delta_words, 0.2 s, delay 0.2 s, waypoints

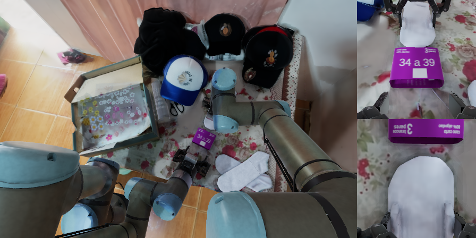R 87 852 300, 0 100 -1, -89 0 46, 75. L -9 831 117, 32 72 62, 89 0 -46, 80. Camera 868, -10 95 31, 99 11 0

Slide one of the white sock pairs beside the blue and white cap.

R left 5 up 1 near 5 cw 1 close 19 L right 0 tipaway 0 open 1
